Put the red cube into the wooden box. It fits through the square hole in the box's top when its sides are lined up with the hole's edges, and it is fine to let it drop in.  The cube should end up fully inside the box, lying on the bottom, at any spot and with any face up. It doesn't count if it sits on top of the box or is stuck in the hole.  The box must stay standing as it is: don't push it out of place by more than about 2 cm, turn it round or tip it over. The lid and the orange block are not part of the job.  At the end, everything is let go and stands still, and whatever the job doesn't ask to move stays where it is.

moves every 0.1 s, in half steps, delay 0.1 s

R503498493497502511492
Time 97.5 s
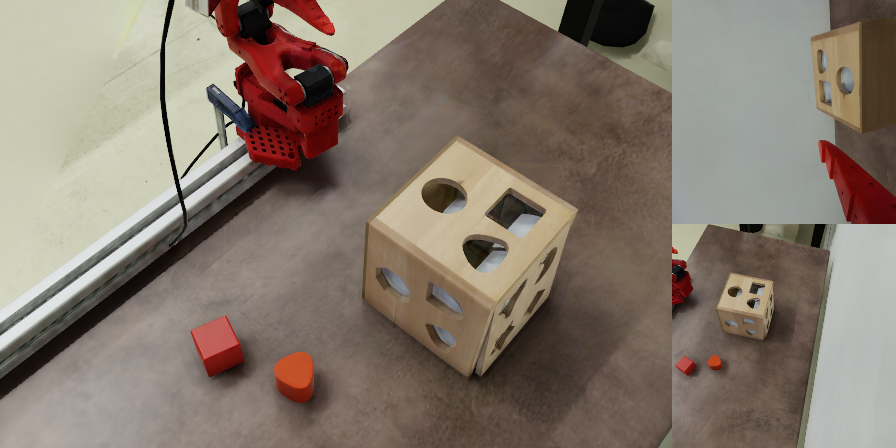C554 R503609377556526422484596521115

R504494488495502522492
R508494471497506542486
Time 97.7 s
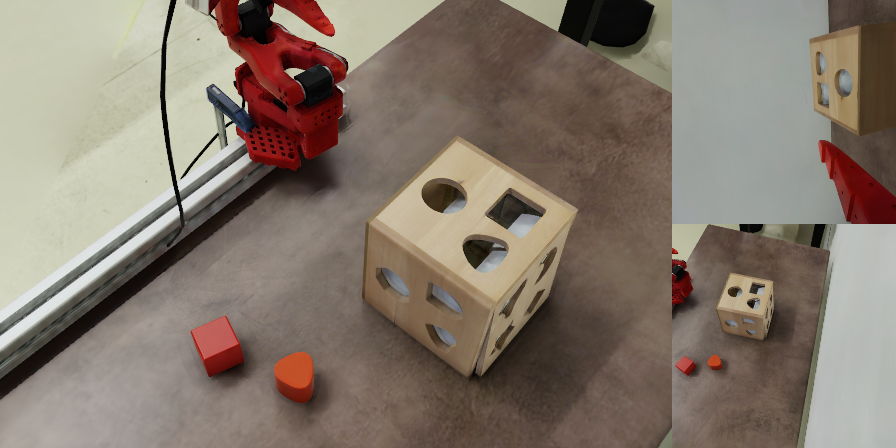C554 R504609375553531421475595520109

R509490462496504554490
R507496446500502566486
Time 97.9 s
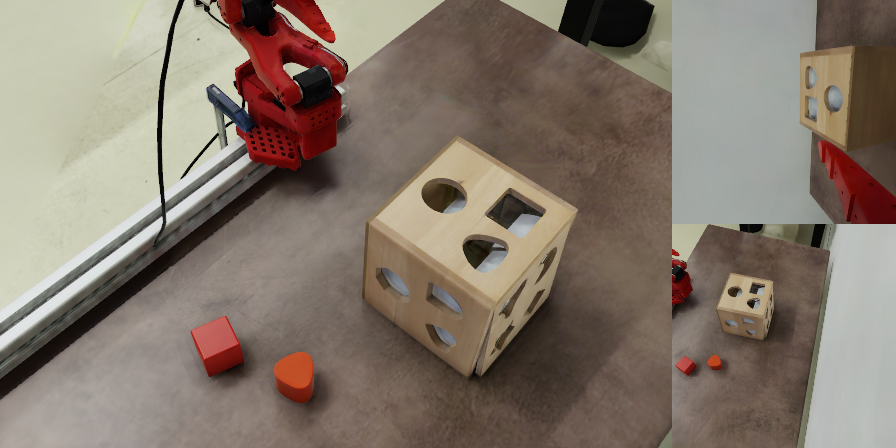C554 R505609372545540420456588519101

R504498434501498572491
R499508426510492574487
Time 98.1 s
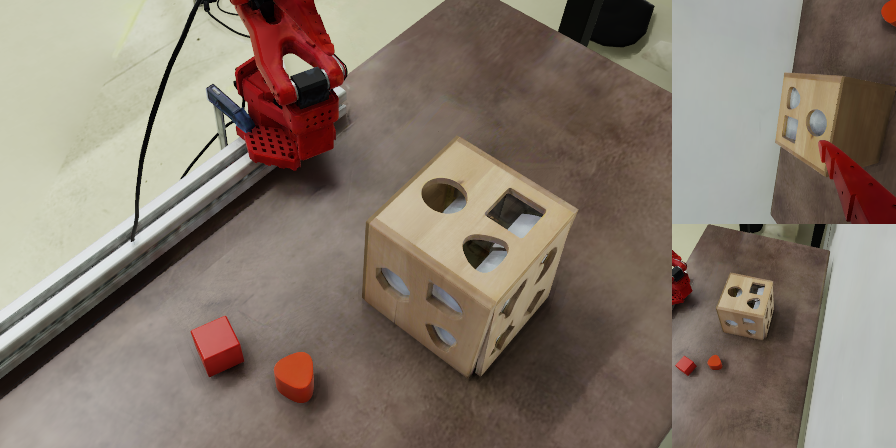C554 R505609365533551421434572519093

R492516421515488571490
R480530416522484571486
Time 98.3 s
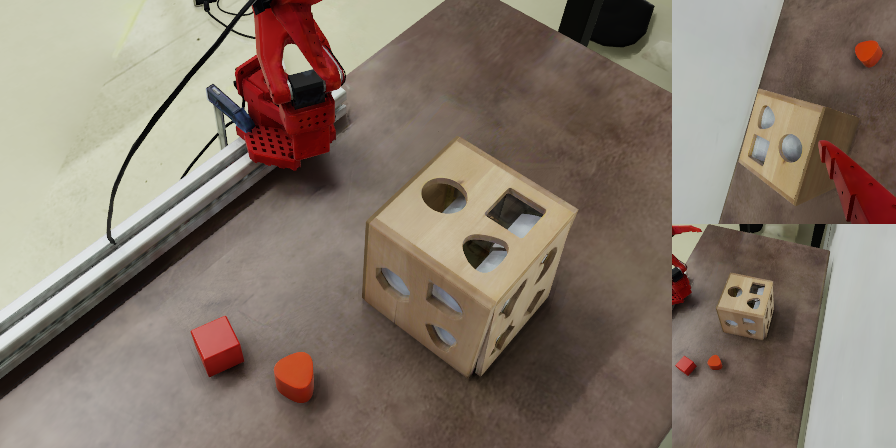C554 R504611357521563425416550519086

R471540414527476568490
R457554418533472562486
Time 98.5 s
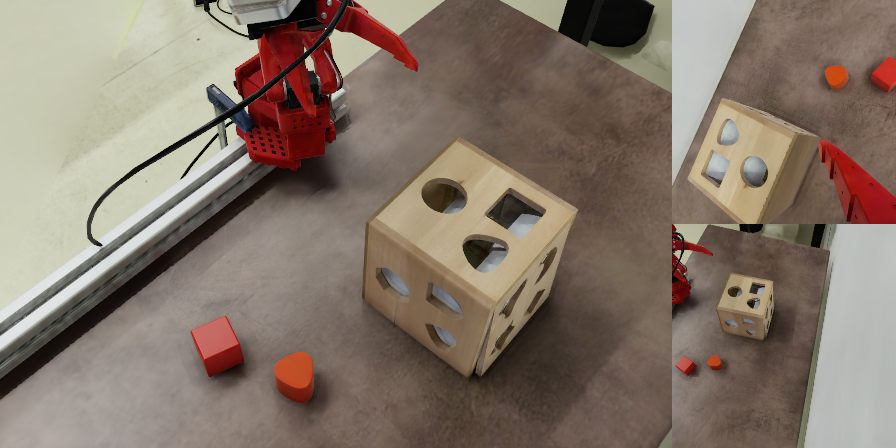C554 R501615348509574433404524514078

R446568423538468554491
R439580434540468543487
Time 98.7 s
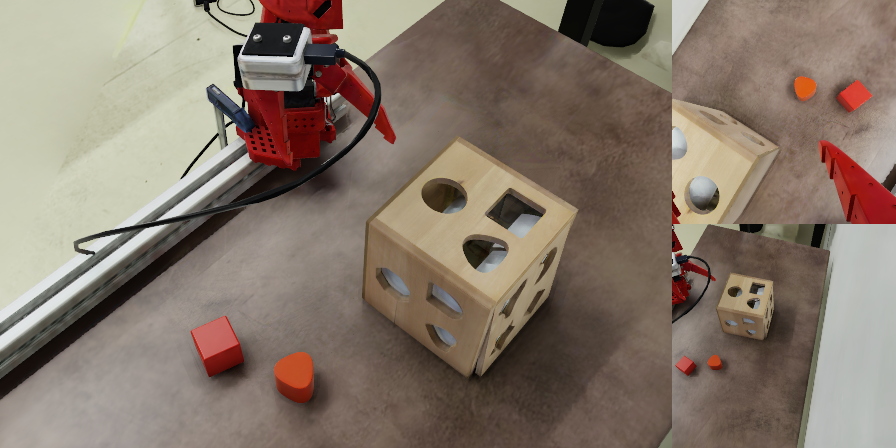C554 R495622340500583445400502503070

R434586446541466536491
R432592462540464527494
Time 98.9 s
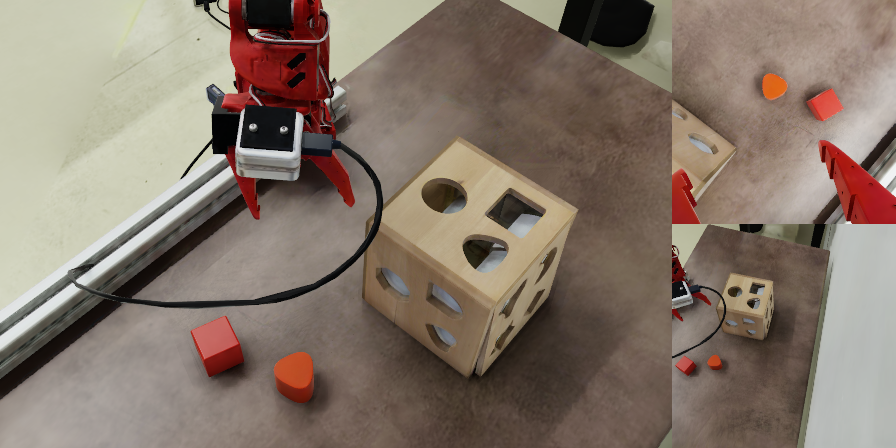C554 R488631335494591458401489489063

R431596472539464518500
R442588486532470511500
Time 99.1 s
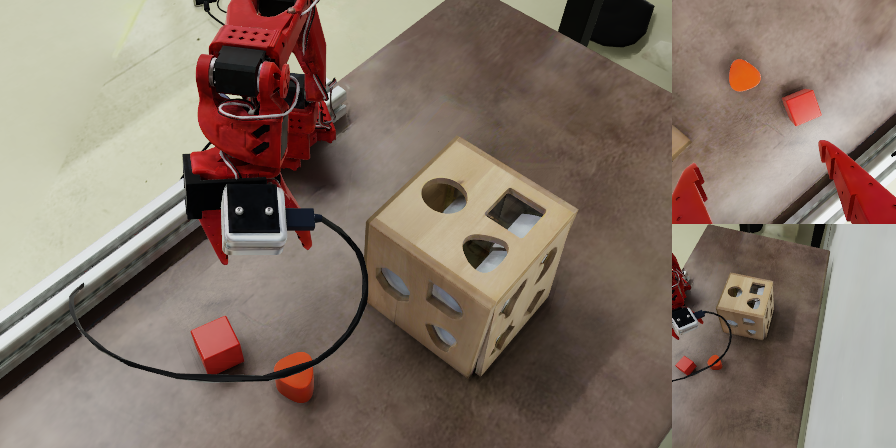C554 R481641332492595471405484473062

R453584496526474505500
R468568501518480503500
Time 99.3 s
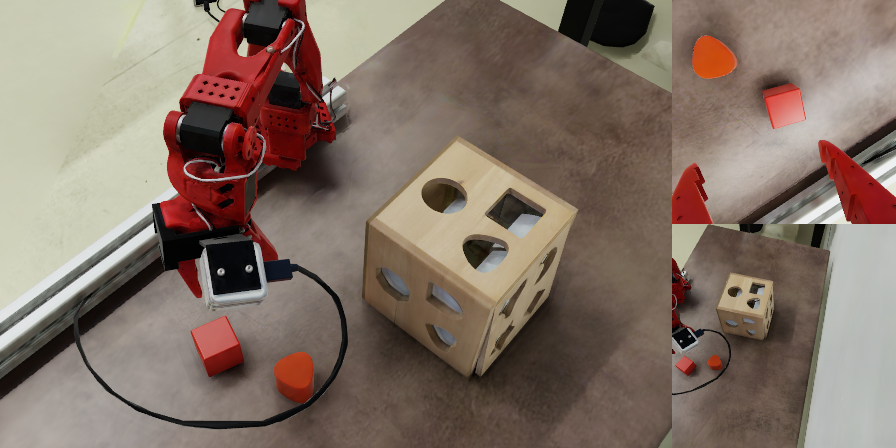C554 R475649331492597479409484463061

R478556502514488501500
R489536502507492500500
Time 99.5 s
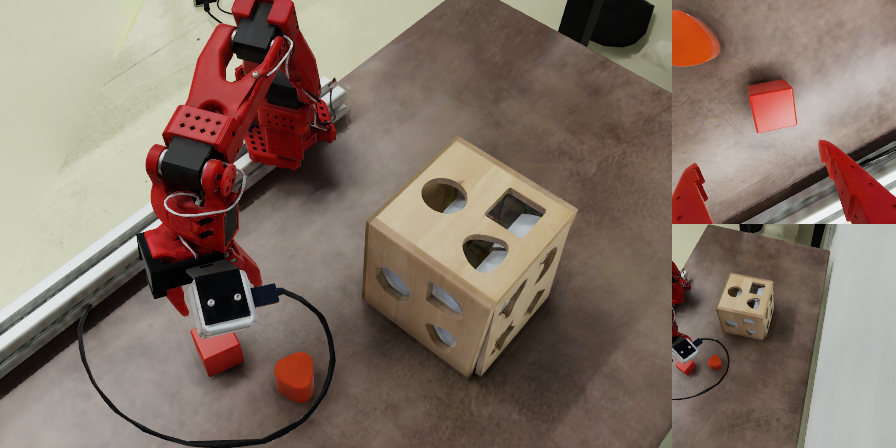C554 R472655332493598483410486458061

R497524502
R502512499
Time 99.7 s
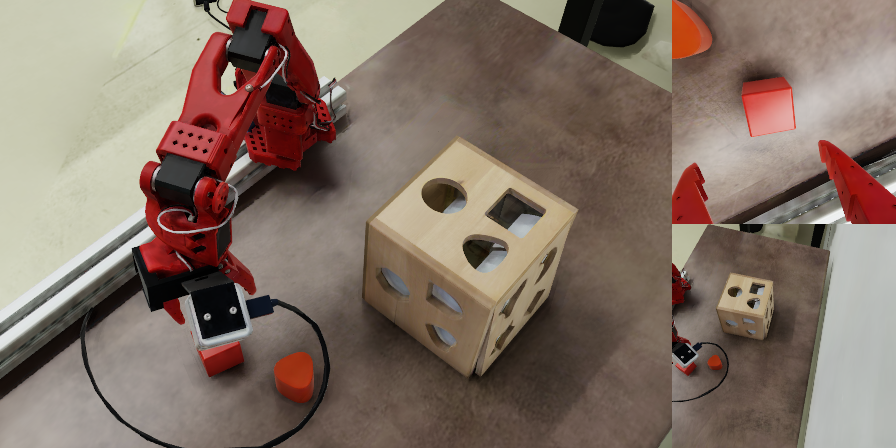C554 R472657332493598484411486457061

R502506499
R502504499
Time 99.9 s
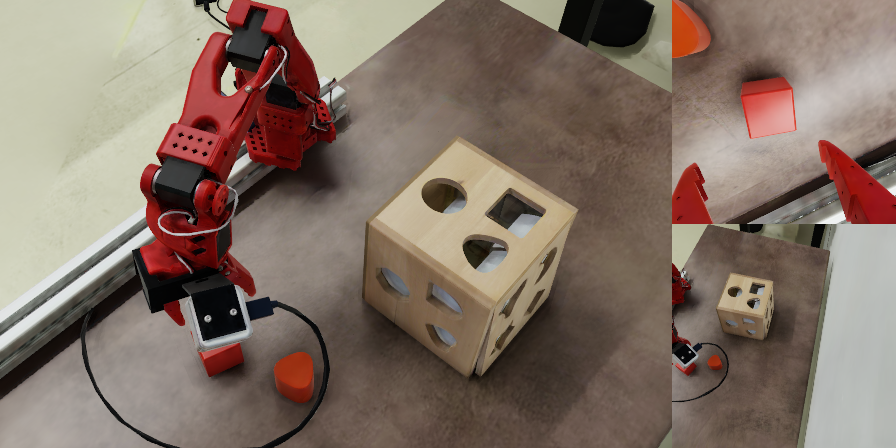C554 R472657332493598484411486457061

R502504499
R503504501
R502504499
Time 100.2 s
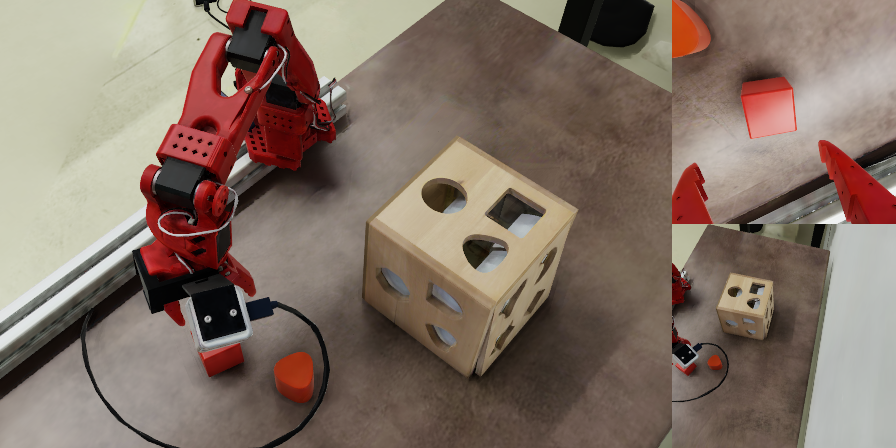C554 R472657332493598484411486457061

hold
hold
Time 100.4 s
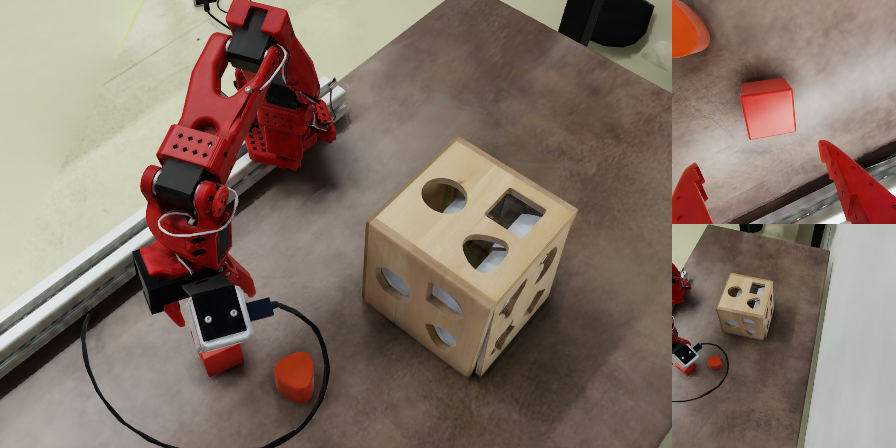C554 R472658332493598484411486457061

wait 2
R505518497502496499500
R509532492502494499500
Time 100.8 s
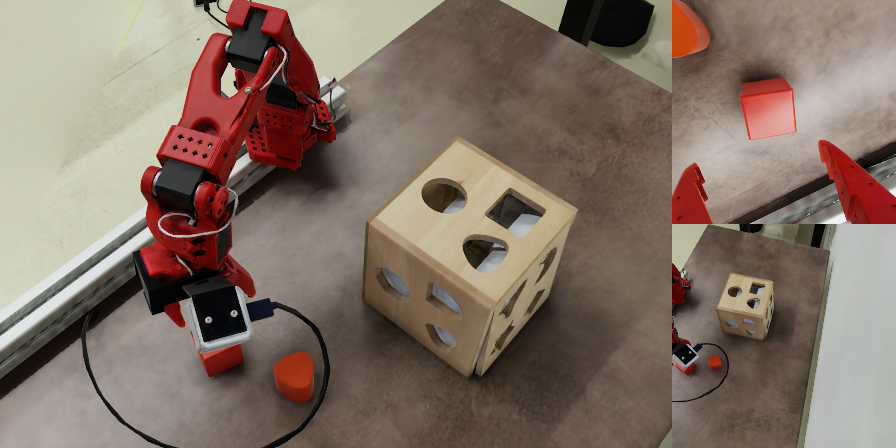C554 R472659331492598484411486456061

R507524496
R505520497
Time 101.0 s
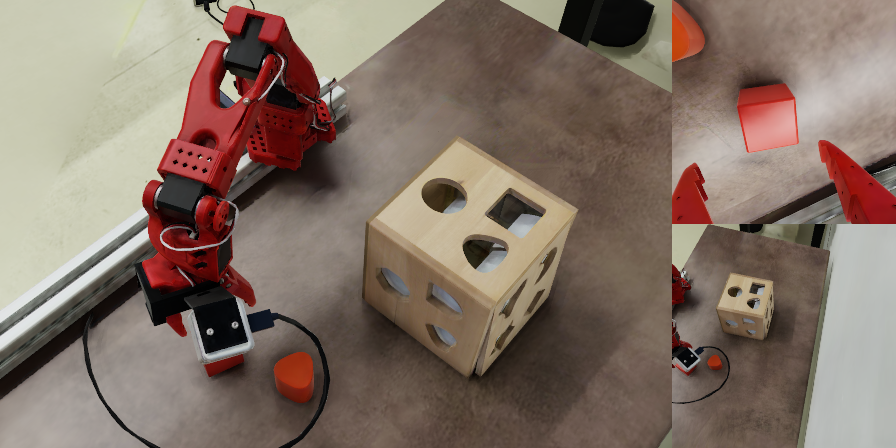C554 R472662331493599485411487456061

R501524495
R502524496
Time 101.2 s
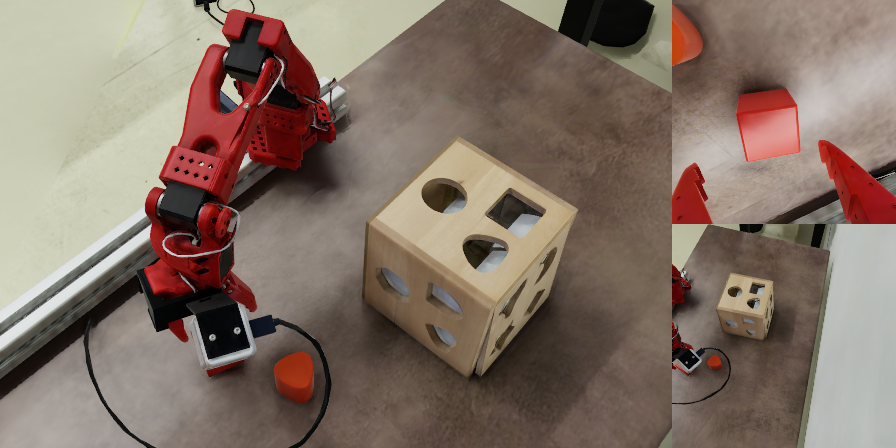C554 R472664330493599484411487455061

R503520498500498500500
R503512498
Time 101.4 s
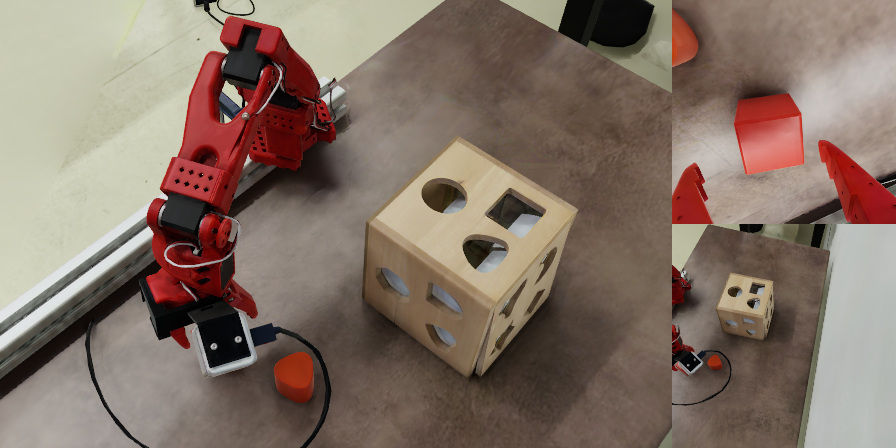C554 R472666330493598484412486455061

R503510498
R501512497
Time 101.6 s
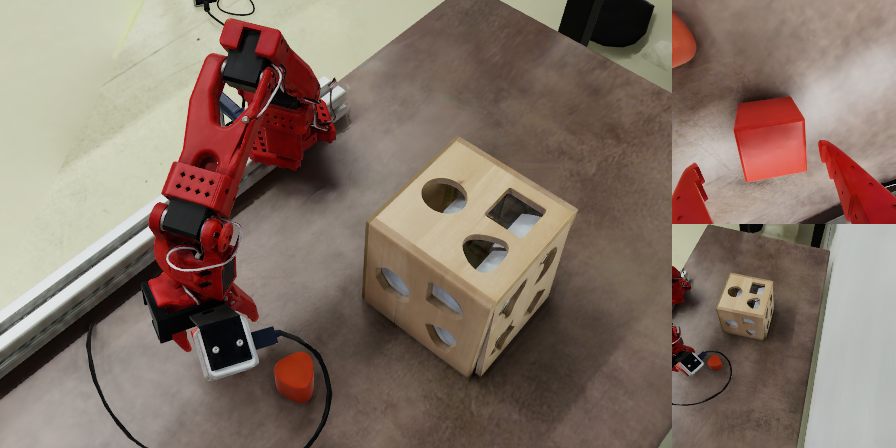C554 R472668330493599484412486455061

R502514499
R502514499
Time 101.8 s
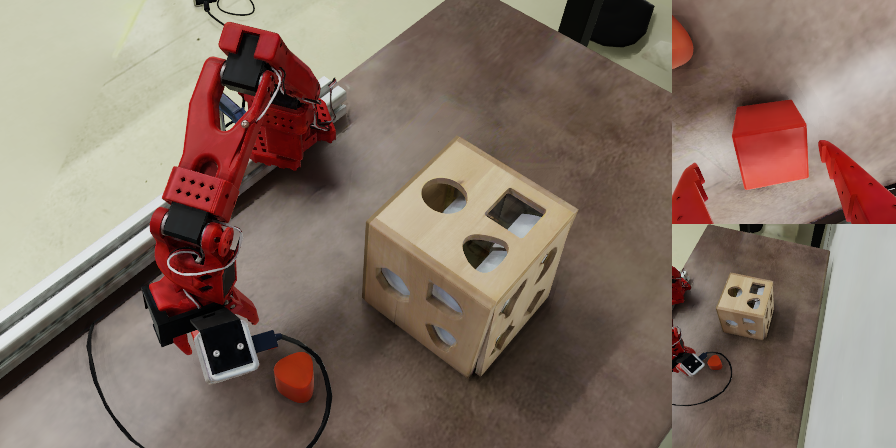C554 R472669330493598484412486455061

R501508497
R502504499500498500460
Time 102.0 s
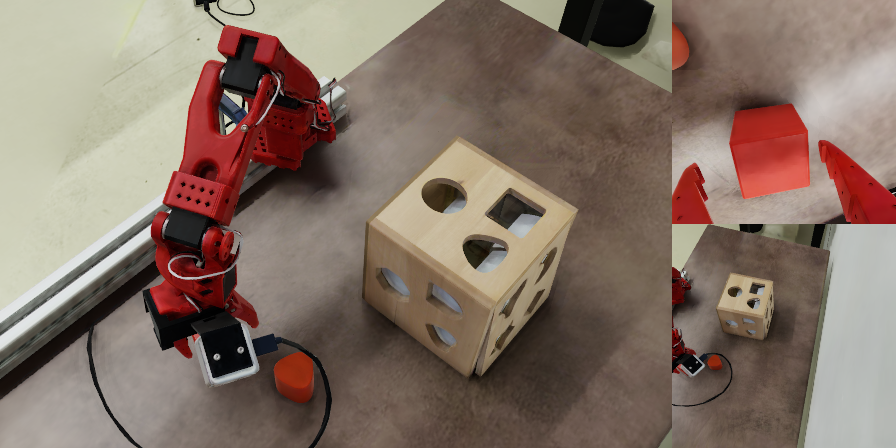C554 R472670330493599485412487455061

R503500498500498500460
R502498499500498500460
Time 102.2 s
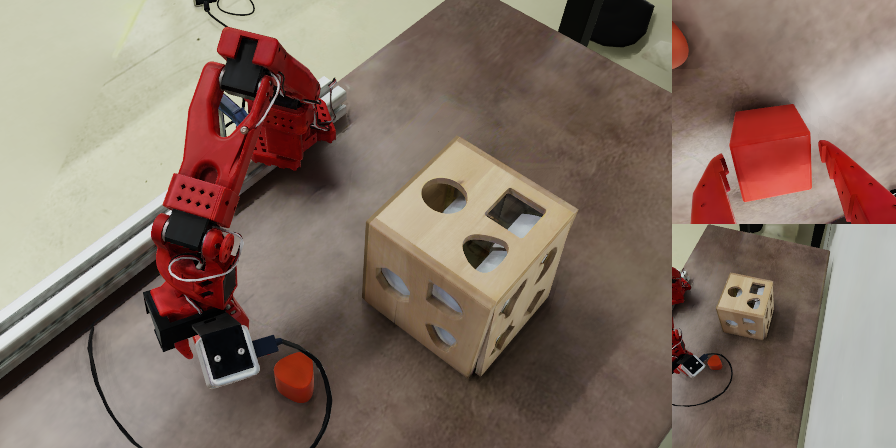C554 R472670330493599485412487455037

R502498499500500500464
R502498499500500500464
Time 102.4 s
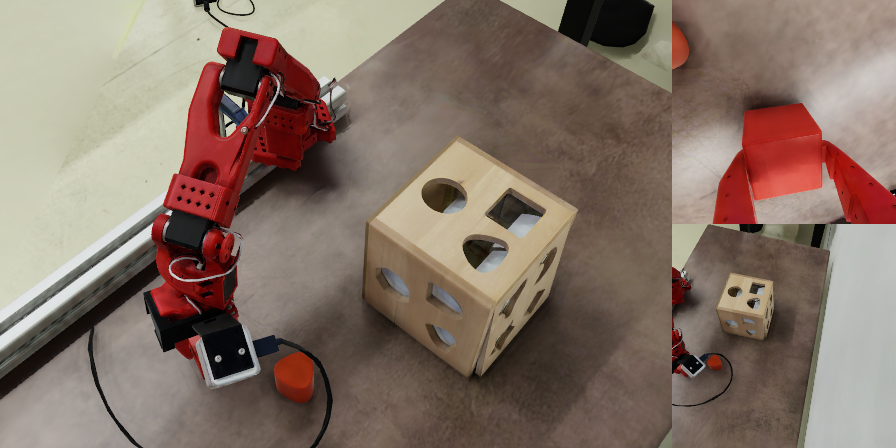C554 R472670330493599485412487454037

R502498499500500500464
hold
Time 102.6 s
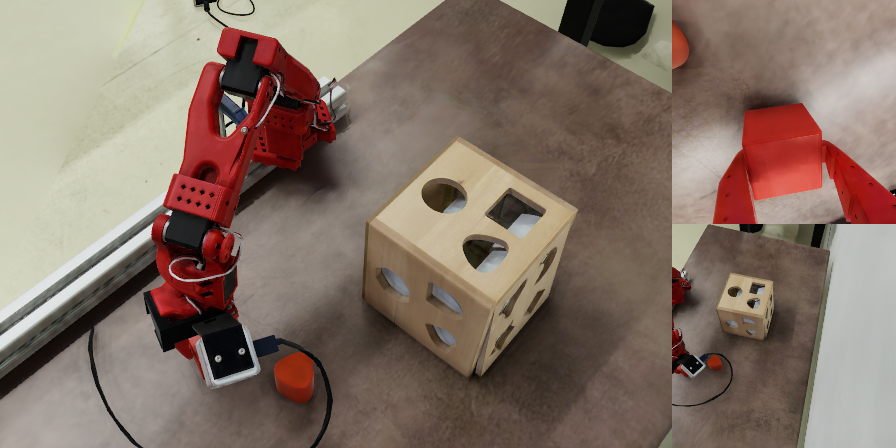C554 R472670330493599485412487454037

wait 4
R504482500
R508466505498498501490
R522440498491496501490
